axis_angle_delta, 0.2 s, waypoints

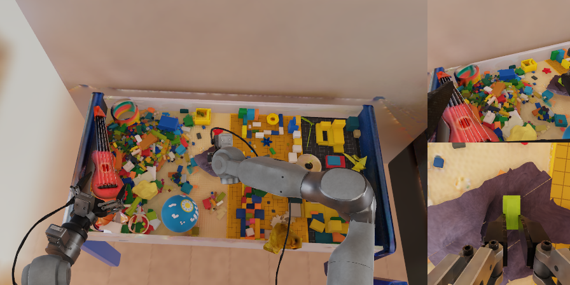R 624 30 29, 43 7 -90, 16 -99 0, 15. L 423 332 300, 92 -25 -30, -27 -96 0, 100. Camera 68 43 1283, 44 1 -90, 5 -100 2

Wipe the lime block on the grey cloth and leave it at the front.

right position: -0.1 0.0 -0.7; rotation: 0.44 0.69 -0.57 0.5; gripper: 0.0
